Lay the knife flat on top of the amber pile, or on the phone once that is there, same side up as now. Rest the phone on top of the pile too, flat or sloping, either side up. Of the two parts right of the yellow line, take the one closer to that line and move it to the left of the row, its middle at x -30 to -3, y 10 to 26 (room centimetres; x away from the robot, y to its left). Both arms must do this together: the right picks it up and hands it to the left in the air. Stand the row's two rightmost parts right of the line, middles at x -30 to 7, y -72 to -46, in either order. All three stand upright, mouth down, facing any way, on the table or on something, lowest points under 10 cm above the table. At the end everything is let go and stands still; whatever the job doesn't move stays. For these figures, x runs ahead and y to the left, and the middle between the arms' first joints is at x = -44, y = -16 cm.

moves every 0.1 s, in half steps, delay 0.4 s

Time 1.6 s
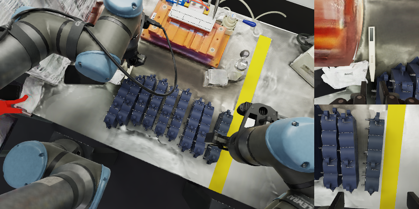C577 R549652252501600501595500468087 L473663323488599504593513466022

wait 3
R507516508500504500463 L504520511
R513532517500506500463 L508538522
R520552525500510500464 L509564531499498498500
R523558528500510500480 L509574531
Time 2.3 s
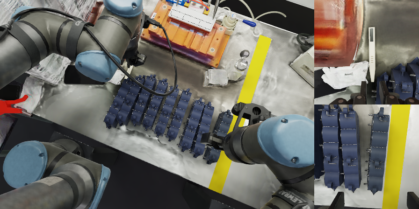C577 R548654252500600500595500468087 L473662323488599504593513467022

R522560524500510500495 L504572522
R518556521500508500500 L500562513
R511552511 L495556504
R507550506 L496558500
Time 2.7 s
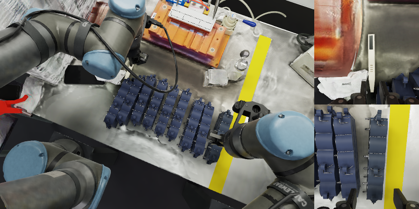C577 R550660255500600500593500464053 L474670328489599504594512467022

R501546502 L495550498
R500546500 L495540498
R500536500 L496530500
R500528500 L497526499
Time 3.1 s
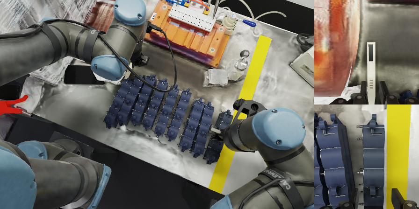C577 R553670258500600500592500460050 L474681330489599504594512467022

R500514500 L499516496
R500506500 L499508496
L499502496
hold
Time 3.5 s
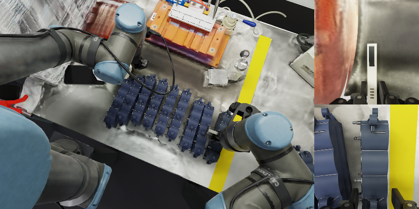C577 R553678259500600500592500460050 L473688331489599504594512467022

hold
R499498503500500500460 L499502498500500500478
R499498503500500500460 L499502498500500500478
R500500500500500500460 L500500500500500500479
R500500500500500500466 L500500500500500500485
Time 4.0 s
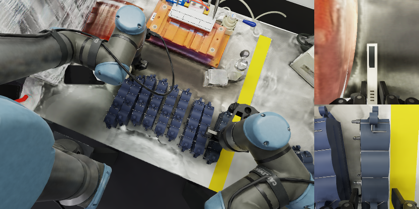C577 R553679258500600500592500460050 L473689331489599504594512467022

R500482500500500500466 L503486501500500500485
R500462500500500500466 L504472505500500500485
R504434499 L511446517
R507420495 L514432527
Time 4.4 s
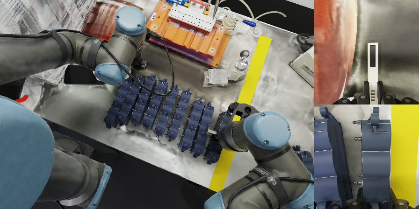C577 R553679259500600500592500460035 L473689330489599504594512467015

R532434482503496501490 L516408543498520501490
R550458468503494501490 L516396554496538501490
R589488446500490500490 L508406561494550502490
R608500430499488498490 L500426562497546503490
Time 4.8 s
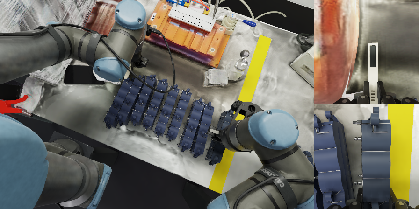C577 R554671258500600499592499460035 L474683332489599504594512467015

R626508419500486500490 L492458554498550505490
R626510419500488500490 L490474547498556505490
R627512418500488500490 L480490556495572508490
R626516419500488500490 L472488574495584510490
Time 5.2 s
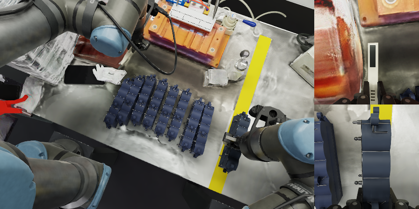C577 R564664251500600500593500464035 L476666341489599504584511447015

R604522431500488500490 L466492587496592512490
R584530445500490500490 L466490587495592510490
R548548467 L468494580495588510490
R529562481 L472494574495586510490
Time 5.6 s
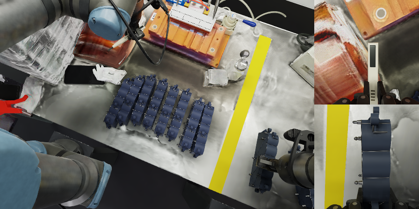C577 R588666237500600500596500472035 L474661351487599506557513418015

R508554493 L479502553496568508490
R505538496 L485506540498552505490
R500516500 L488524530499524503490
R500508500 L485538533501510502490
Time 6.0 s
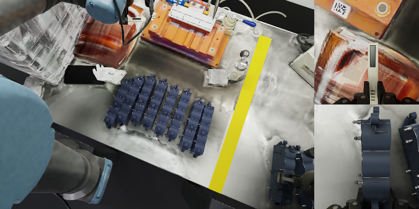C577 R601672228500600501597500477035 L468660366486598511502512401015

L489540523
L492530514
L497516503
L498508501
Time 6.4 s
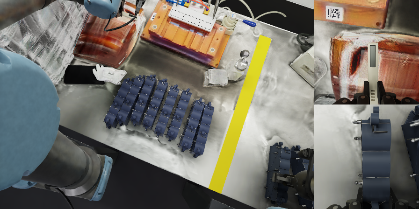C577 R602678227500600500597500477035 L465662374486598514473510404015

hold
hold
R499500498500500500514 L500500500500500500540
R499500498500500500512 L500500500500500500540
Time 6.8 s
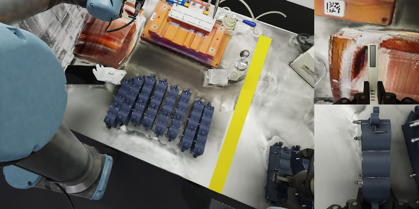C577 R602678227500600500597500477035 L464667376486598515473510404015

R500500500500500500512 L500500500500500500540
R500500500500500500506 L500500500500500500540
R500476500 L495484493500500500540
R501452502 L491466486500500500536
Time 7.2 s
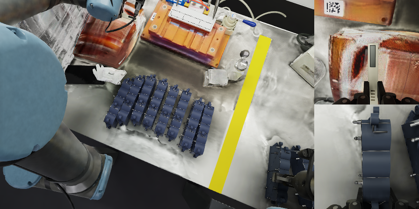C577 R602679227500600500597500477037 L464667376486598515473510404020

R488434513 L471464462499496503523
R474438522 L457476443498492505510
R439458548500502500500 L433492412495486510500
R414474568 L420496395496484512500
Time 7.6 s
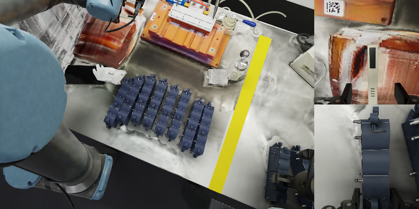C577 R602677227500600500597500477046 L463666376486598514473510404071

R387488587500504500500 L408500380494482513500
R380486592 L408500380494482513500
R374488596500504500500 L408502380494480513500
R376486596500504500500 L408506380495480515500
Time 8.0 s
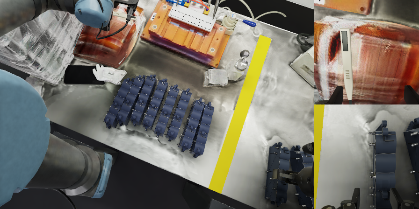C577 R595667232500600500597500476046 L455662364481598512478507403088

R376488596 L407528389496482512500
R376488596500504500500 L409550399496486512500
R380488592 L421578425498492507500
R387488585501504502500 L434590443
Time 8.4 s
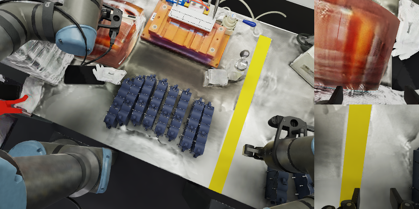C577 R574665249500600500597500474046 L438663342472596505489502401088

R417490563 L457576469
R441494543 L474554482
R475496520 L490524495
R488498509 L497512497
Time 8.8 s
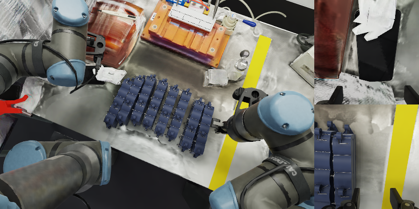C577 R552663266500600500596499472046 L422673325466594501497500400088

hold
hold
hold
R507504525500502500460 L496516506499498498500
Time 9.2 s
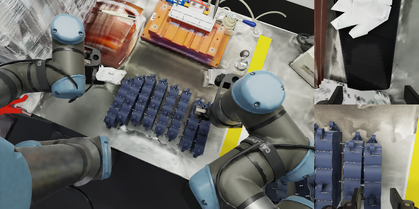C577 R542662273500600500596500471046 L418682322465594501497500400088

R514510550500502500460 L491534510
R527522588500500500460 L489542511
R531526606500500500475 L493538505500498500500
R529536594500500500490 L497528503
R521542569 L498524501
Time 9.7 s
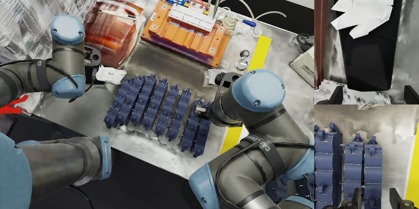C577 R543662275500600500596500471037 L417683322466594501498500400088

R510556533 L500512500
R504564516 L499506498
R499558492
R497544482
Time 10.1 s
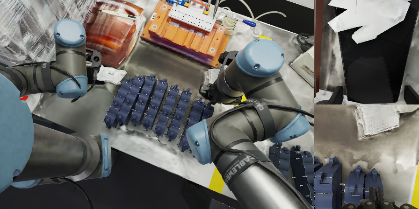C577 R547668292500600500596500471005 L416690323466594500499500400088

R493522469
R490510461
R488502462
R489500466
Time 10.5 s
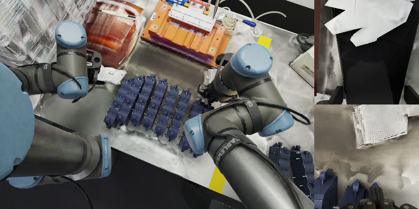C577 R548678294500600500596500471005 L416691323466594500499500400088

R495500481
R499500492
hold
hold
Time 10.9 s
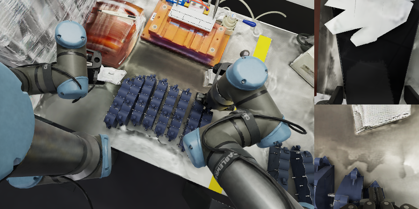C577 R546680288500600500596500471005 L416691323466594500499500400088

R501476504 L500500500500500500460
R503450509 L500500500500500500460
R500428500 L500500500500500500460
R497426486 L500500500500500500460
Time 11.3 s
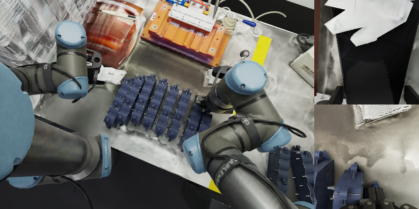C577 R546680286500600500596500471005 L416691323466594500499500400088

R482444445 L507496497501500502460
R472464414 L514492493500502506460
R462480375 L516476496501504521490
R460482363 L508462504501508532490
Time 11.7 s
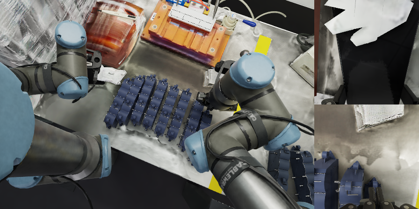C577 R546671287500600500596500471005 L416691323466594500499500400079

R458482360 L502452512502510540490
R461482367 L500452513501510542490
R471486400 L499452515503510544490
R479492431 L499452515503510542490
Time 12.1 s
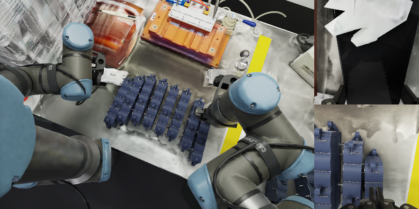C577 R541664270500600500596500471005 L418688322459591501497500400079

R491498469 L497454516505510541490
R497500486 L498454518505510541490
L496456517507510542490
L497456516505510543490
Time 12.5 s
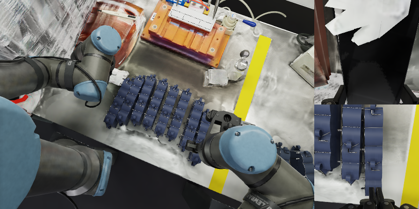C577 R534661248500600500596500471005 L418679325437577506491500400079

L496450512505506537490
L498440511506502532490
L498420505502500512490
L501406504500500494490
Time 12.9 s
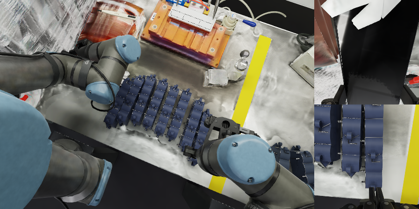C577 R533661246500600500596500471005 L417671328419558513485500401079

L502418499497500480490
L502440499497500480490
L502472499498500488490
L501486502
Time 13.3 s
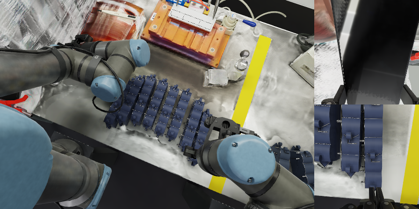C577 R533661246500600500596500471005 L417659329412544515483500401079

hold
hold
hold
R500500500500500500540 L522504513497504493490
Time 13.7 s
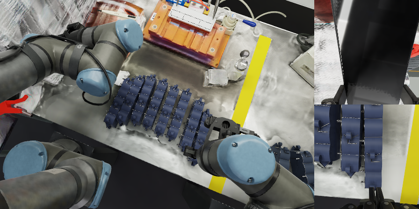C577 R533661246500600500596500471005 L417649329417553514483500401079

R500500500500500500540 L543508524496506484490
R498522494500500500540 L580516547493510470490
R496544489500500500534 L597522560492512460490
R496560489500500500522 L601532582490512457490
R498558494500500500510 L590538592490508457490
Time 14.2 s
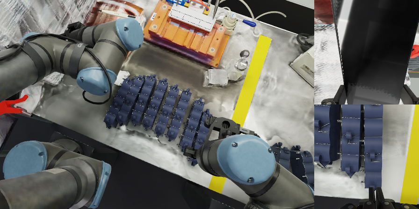C577 R533661246500600500596500471012 L419650330418556515482499402079

R499554498 L566546603490504461490
R500554500 L552548604490502461490
R500544500 L529552577491500471490
R500534500 L521554550495500481490
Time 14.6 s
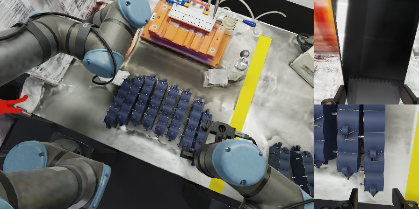C577 R533669244500600500596500471052 L435654342435574516475499403079

R500516500 L507546519498500490490
R500506500 L503534509500500494490
L500516500
L502508499
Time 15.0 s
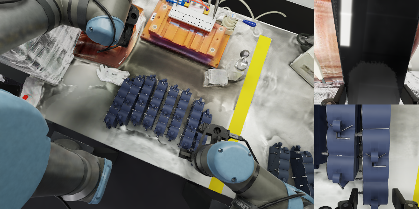C577 R533678244500600500596500471052 L444663358453587512474499403079

hold
hold
R498500501500500500460 L500500500500500500514
R498500501500500500460 L500500500500500500508
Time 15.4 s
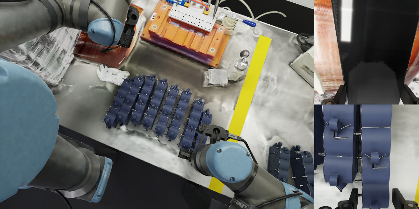C577 R533679244500600500596500471052 L445668360456589512474500403079

R498500501500500500460 L506476498500500500508
R499500503500500500464 L509454497500500500505
R501480502500500500466 L524442485499488498500
R500458500500500500466 L534448477500476496500
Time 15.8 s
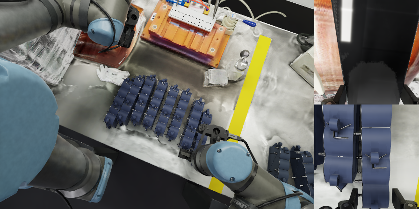C577 R533679244500600500596500471044 L445668360456589512474500403081

R506430498500500500466 L566454454499450492500
R512418498 L586458438500432489500
R545436490 L611458420501414487500
R575464483 L617460414503410486500
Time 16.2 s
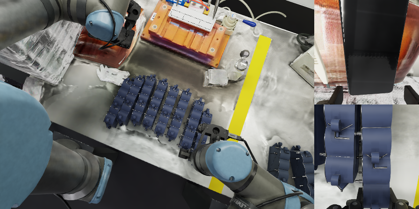C577 R533677244500600500596500471035 L447661358456589509478500402087

R619494470 L623458411505406485500
R642504464 L623458413508406486500
R661512457 L623456413510406488500
R659516458 L623454413511406489500
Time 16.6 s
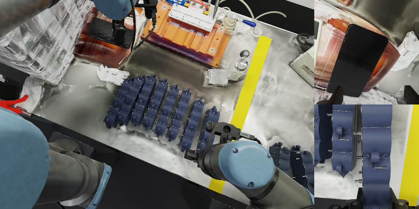C577 R538665243500600500596500471035 L464653347462592492522500402087

R637522462 L617456418512410491500
R616528467 L610458423512416493500
R571546480 L582470444509438497500
R542564486 L554480463506458498500
